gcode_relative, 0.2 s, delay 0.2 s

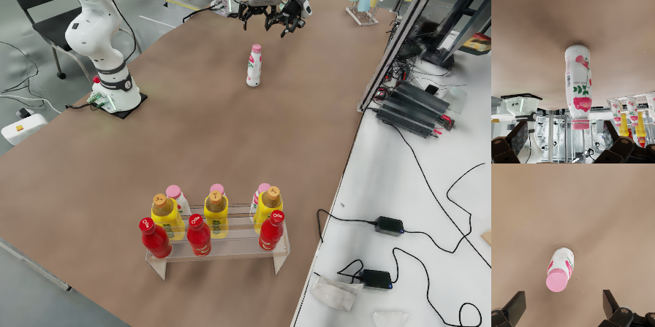R 441 -128 297, -1 0 -100, -75 -66 0, 88. L 461 59 198, -21 -85 -48, 97 -25 2, 88. Camera 855 -1139 868, -21 54 -82, 89 44 6

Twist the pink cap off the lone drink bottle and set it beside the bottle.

T1 G91 G1 X-1.4 Y4.9 Z-9.5 A0.1 B-0.1 C-0.2 S88.2
T2 G91 G1 X-2.5 Y-8.7 Z-8.4 A-0.1 B0.3 C0.2 S87.9
